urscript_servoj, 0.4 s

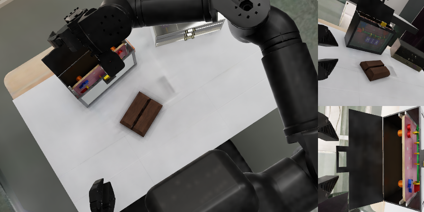R joints -94 -18 103 -75 40 -26 57, 606 21 276, 54 10 -83, -17 99 1, 70. L joints -39 84 -122 -135 -8 20 48, 203 176 131, 78 -44 -45, -60 -30 -74, 25. Camera 145 22 1338, 14 -9 -99, -54 -84 0
servoj([-1.6434, -0.3205, 1.8052, -1.3072, 0.6916, -0.4521, 0.9934]) # right
rq_move(90) # right
servoj([-0.6769, 1.4700, -2.1319, -2.3594, -0.1439, 0.3453, 0.8407]) # left
rq_move(196) # left

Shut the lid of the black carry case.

servoj([-1.6320, -0.3011, 1.8157, -1.2744, 0.7043, -0.4556, 0.9769]) # right
rq_move(101) # right
rq_move(197) # left
